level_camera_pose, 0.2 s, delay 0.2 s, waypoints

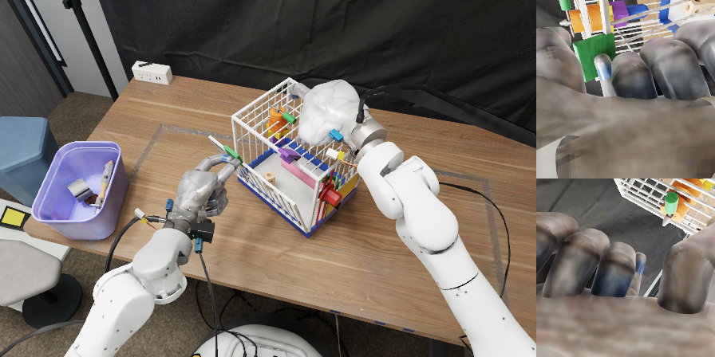R 73 543 561, -24 82 52, 3 55 -84, 74, tips -55 -129 219, -62 -222 220, -19 -163 137, 1 -168 131, 22 -172 125. L -76 609 493, 85 -5 53, -38 63 67, 32, tips -43 141 215, -45 196 218, -11 152 137, 10 155 132, 31 158 127. Camera 880, 0 80 60, 100 0 0
R518636390476582552503555416074t500500500i500500500m500500500r500500500l500500500 L481652373585495553462563567032t500500500i500500500m500500500r500500500l500500500

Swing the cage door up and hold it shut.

R518636390477582553503555416073t500501500 L490648385586488550466561572021t502505499i502494499
